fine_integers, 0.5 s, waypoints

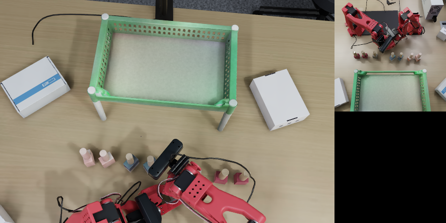R 123 -19 55, 2 1 -100, -29 -96 -1, 13. L 121 -31 23, 48 -81 -33, 87 49 6, 18. Camera 4 7 831, 36 1 -93, 6 -100 2
12301,-1940,5459,-30964,4595,-280,1341,12133,-3078,2328,10198,16725,-6535,1827

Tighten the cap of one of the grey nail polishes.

12420,-2038,5391,-29464,10531,-231,0,12170,-3006,2243,10253,16677,-6591,0
